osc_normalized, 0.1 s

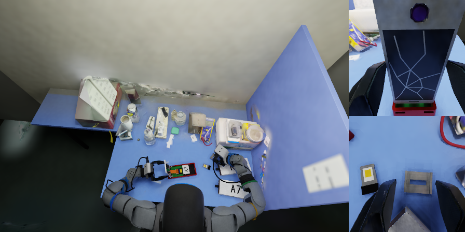R 317 -186 51, 35 49 -80, 83 -56 3, 43. L 213 88 102, 21 -98 1, -98 -21 -1, 64. Camera 6 42 1026, 50 2 -87, 8 -100 2

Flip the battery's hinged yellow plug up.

[-0.011, 0.033, 0.001, -0.019, 0.005, 0.041, 0.29, 0.000, 0.000, 0.000, 0.000, 0.000, 0.000, -0.27]
